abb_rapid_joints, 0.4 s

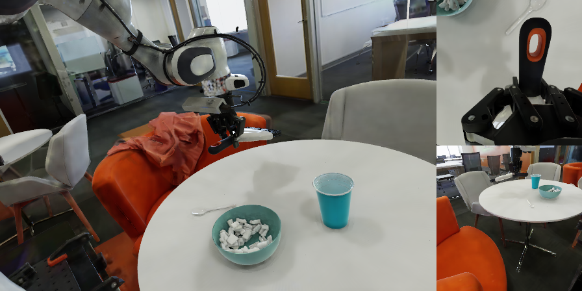R joints 3 38 -1 -98 1 137 -8, 680 25 177, 1 1 -100, -13 99 1, 37. Camera 177 -604 535, 54 74 -40, 73 -65 -22
MoveAbsJ [2.8,37.7,-1.3,-98.0,0.9,137.1,-7.7], vmax, fine, tool0;
g_MoveTo 36.8;

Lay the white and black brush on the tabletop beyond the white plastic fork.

MoveAbsJ [6.4,44.3,-1.7,-91.0,0.4,135.8,-1.2], vmax, fine, tool0;
g_MoveTo 0.2;
